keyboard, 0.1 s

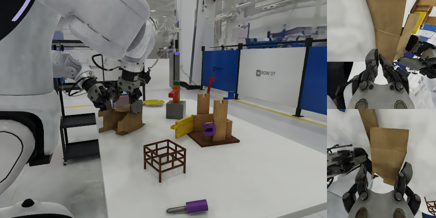R -141 179 762, -23 94 25, 85 32 -42, 97. L -208 209 799, 65 67 -35, 60 -74 -31, 0. Camera 267, 0 24 97, 100 0 0

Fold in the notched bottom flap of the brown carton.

R> d1 f3 w3 k4 e1 l3 z4 L> a4 r15 w2
